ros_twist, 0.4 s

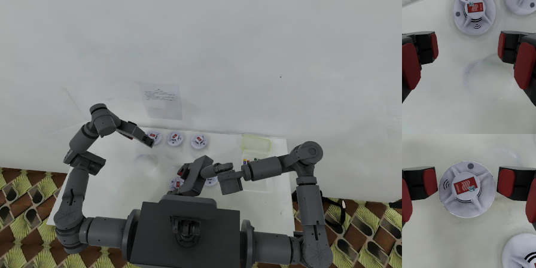R 312 111 53, 14 48 -86, 96 -29 0, 75. L 526 333 98, 28 -12 -95, -38 -93 1, 106. Camera -135 -40 1271, 53 4 -85, 9 -100 1

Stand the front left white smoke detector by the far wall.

right_twist: {linear: {x: -0.001, y: 0.003, z: 0.030}, angular: {x: 0.00, y: 0.00, z: 0.00}}
right_gripper: {position: 0.063}
left_twist: {linear: {x: 0.000, y: 0.000, z: 0.000}, angular: {x: 0.00, y: 0.00, z: 0.00}}
left_gripper: {position: 0.106}
